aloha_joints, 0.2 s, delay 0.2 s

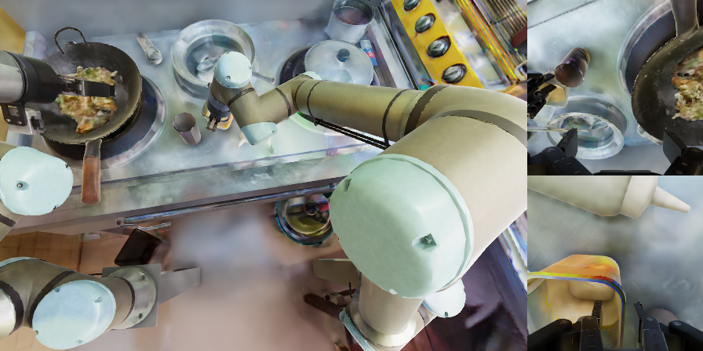R joints 119 -59 99 -150 -82 -39, 523 125 67, 21 29 -93, -93 35 -10, 34. L joints 71 -115 128 -139 -90 -6, 459 352 306, 54 -19 -82, 24 97 -6, 88. Camera 82 16 753, 32 -6 -94, -6 -100 4
[1.235, -2.000, 2.234, -2.425, -1.579, -0.099, 1.00, 2.083, -1.032, 1.733, -2.622, -1.433, -0.672, 0.38]

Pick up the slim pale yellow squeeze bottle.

[1.377, -2.037, 2.343, -2.525, -1.616, -0.020, 1.00, 2.066, -1.159, 1.750, -2.510, -1.428, -0.688, 0.39]
